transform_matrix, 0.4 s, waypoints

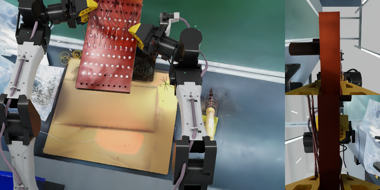R 551 8 294, 30 96 -1, -2 0 -100, 13. L 613 140 293, 35 -94 0, 2 0 100, 13. Camera 95 -97 1102, 32 6 -95, 17 -99 0
right matrix: 0.955 -0.018 0.296 0.551 -0.296 -0.002 0.955 0.008 -0.016 -1.000 -0.007 0.294; gripper: 0.013
left matrix: 0.936 0.019 0.350 0.613 0.350 0.002 -0.937 0.140 -0.018 1.000 -0.004 0.293; gripper: 0.013

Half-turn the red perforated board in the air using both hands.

right matrix: 0.951 -0.032 0.308 0.546 -0.309 -0.002 0.951 -0.006 -0.030 -0.999 -0.011 0.301; gripper: 0.009
left matrix: 0.958 0.023 0.286 0.617 0.286 0.000 -0.958 0.121 -0.022 1.000 -0.006 0.298; gripper: 0.000
